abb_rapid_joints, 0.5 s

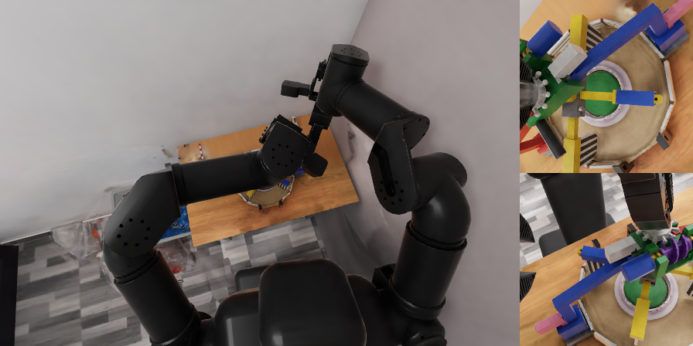R joints 40 -177 -19 -71 -95 39 95, 438 -133 219, -49 26 -83, 75 -36 -56, 24. L joints -129 12 -109 -104 25 47 -83, 433 6 202, 17 21 -96, -80 60 -1, 17. Camera 163 52 908, 31 -4 -95, -15 -99 -1
T_ROB_R: MoveAbsJ [39.7,-176.9,-18.6,-70.8,-94.6,38.8,94.8], vmax, fine, tool0;
T_ROB_R: g_MoveTo 24.4;
T_ROB_L: MoveAbsJ [-129.4,12.0,-108.6,-104.4,25.0,46.7,-82.9], vmax, fine, tool0;
T_ROB_L: g_MoveTo 16.8;

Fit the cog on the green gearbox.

T_ROB_R: g_MoveTo 24.0;
T_ROB_L: MoveAbsJ [-129.3,10.8,-109.1,-103.8,25.3,48.6,-83.2], vmax, fine, tool0;
T_ROB_L: g_MoveTo 0.0;
